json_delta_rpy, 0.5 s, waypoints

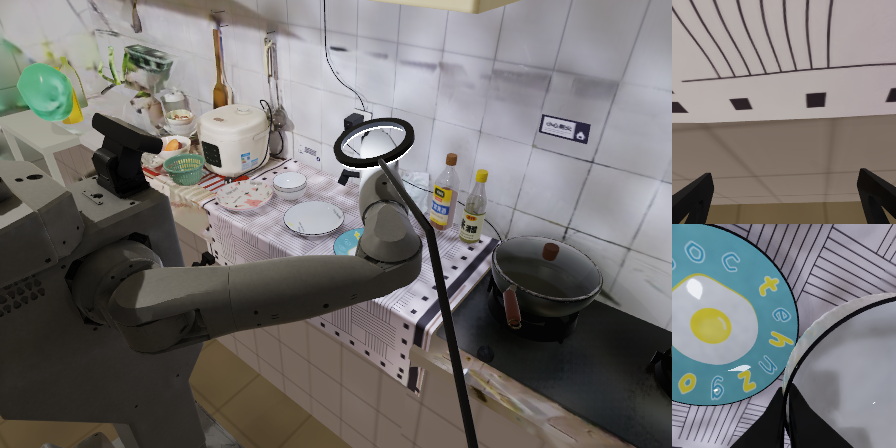R 707 -167 138, 13 6 -99, 89 43 14, 3. L 429 290 -217, 87 9 -48, 1 -99 -16, 89. Base. Camera -219 -811 838, 63 54 -56, 65 -76 0

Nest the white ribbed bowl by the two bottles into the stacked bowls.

{"right": {"position": {"x": -7.2, "y": 193.8, "z": -0.4}, "rotation": {"roll": 0.1, "pitch": -0.3, "yaw": 4.1}, "grip": 0.00}}
